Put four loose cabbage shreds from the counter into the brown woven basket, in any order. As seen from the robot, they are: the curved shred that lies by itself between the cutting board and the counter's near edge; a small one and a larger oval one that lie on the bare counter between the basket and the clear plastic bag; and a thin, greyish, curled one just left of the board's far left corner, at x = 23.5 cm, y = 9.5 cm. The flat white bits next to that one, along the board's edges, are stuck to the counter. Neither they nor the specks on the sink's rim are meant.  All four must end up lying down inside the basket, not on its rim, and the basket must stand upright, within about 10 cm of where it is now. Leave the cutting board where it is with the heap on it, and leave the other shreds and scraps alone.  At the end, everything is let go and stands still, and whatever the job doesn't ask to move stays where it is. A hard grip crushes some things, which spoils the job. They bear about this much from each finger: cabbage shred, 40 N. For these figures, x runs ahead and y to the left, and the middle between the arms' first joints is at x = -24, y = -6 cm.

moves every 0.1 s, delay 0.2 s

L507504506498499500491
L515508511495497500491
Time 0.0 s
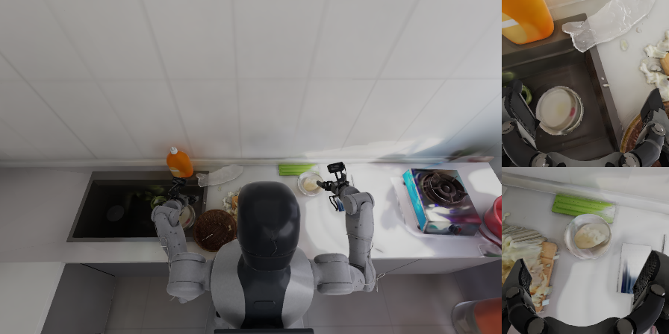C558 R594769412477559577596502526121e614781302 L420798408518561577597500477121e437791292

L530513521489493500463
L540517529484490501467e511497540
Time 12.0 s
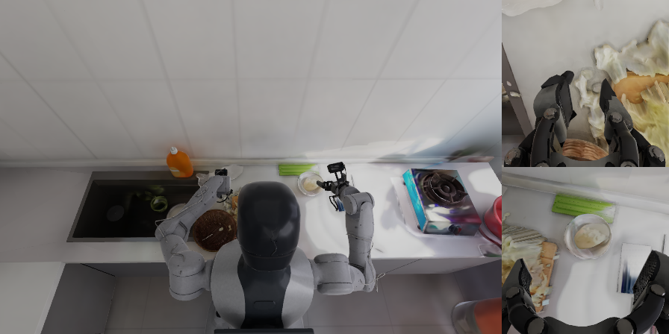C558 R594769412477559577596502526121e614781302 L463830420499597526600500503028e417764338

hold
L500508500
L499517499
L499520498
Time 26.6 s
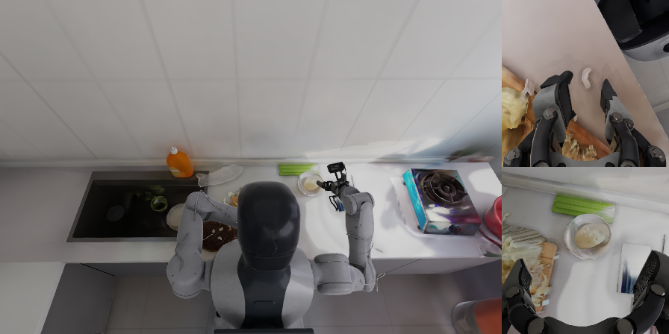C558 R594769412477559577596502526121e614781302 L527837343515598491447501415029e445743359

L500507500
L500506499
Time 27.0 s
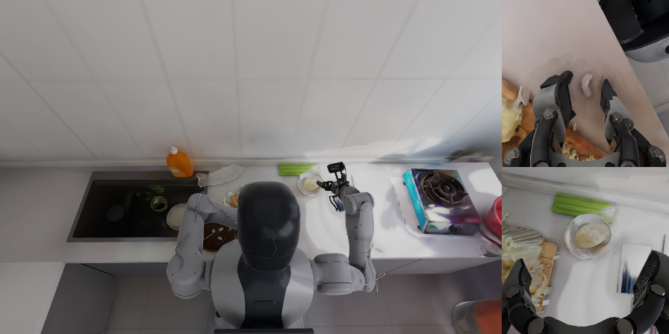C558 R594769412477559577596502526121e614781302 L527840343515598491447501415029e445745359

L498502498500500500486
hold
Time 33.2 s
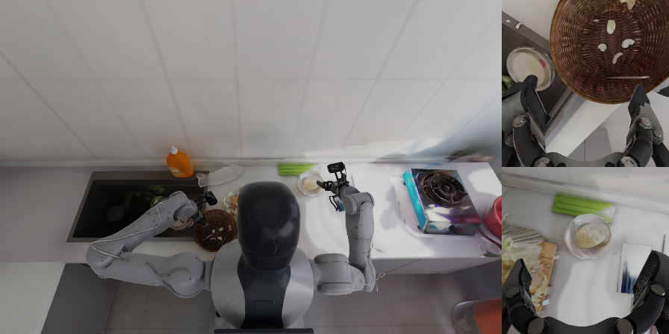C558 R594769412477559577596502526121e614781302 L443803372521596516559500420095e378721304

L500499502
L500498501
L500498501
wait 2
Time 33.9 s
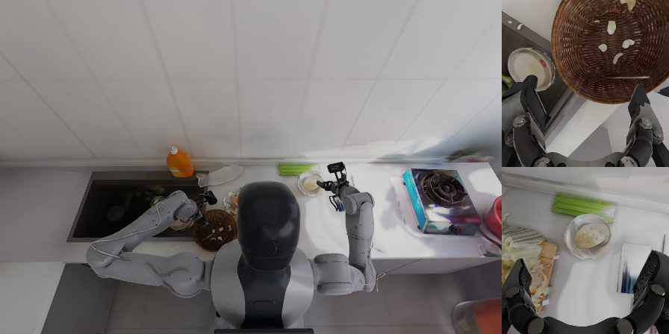C558 R594769412477559577596502526121e614781302 L443803373521596516559500419095e378721304

hold
hold
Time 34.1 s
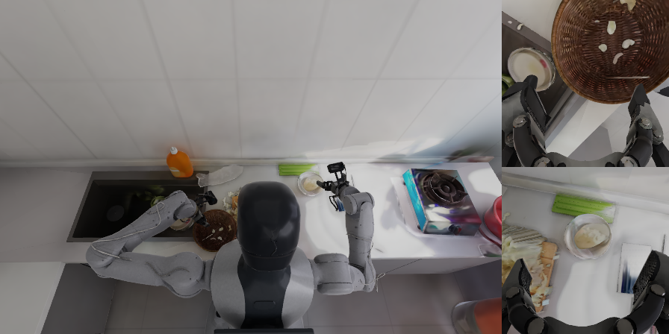C558 R594769412477559577596502526121e614781302 L443803373521596516559500419095e378721304

hold
hold
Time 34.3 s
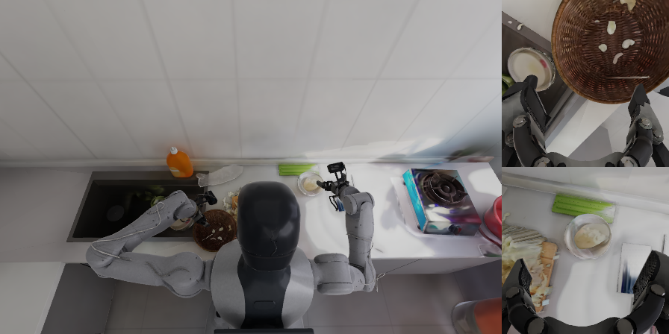C558 R594769412477559577596502526121e614781302 L443803373521596516559500419095e378721304

hold
hold
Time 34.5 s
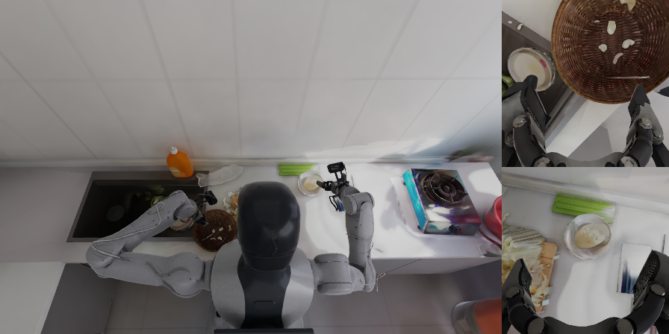C558 R594769412477559577596502526121e614781302 L443803373521596516559500419095e378721304

hold
hold
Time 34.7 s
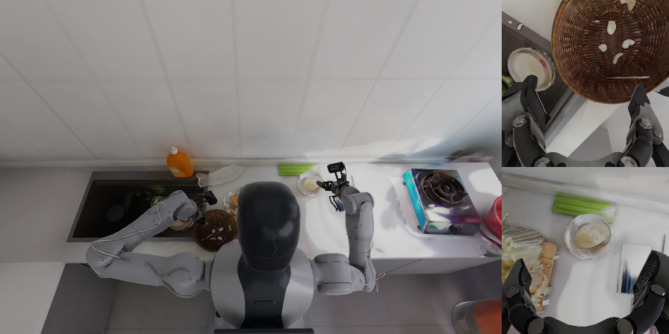C558 R594769412477559577596502526121e614781302 L443803373521596516559500419095e378721304

hold
hold
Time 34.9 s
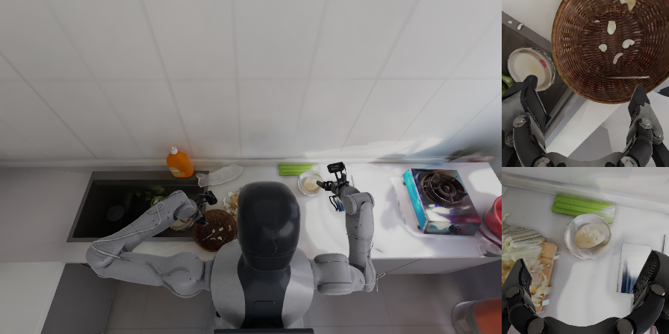C558 R594769412477559577596502526121e614781302 L443803373521596516559500419095e378721304

done
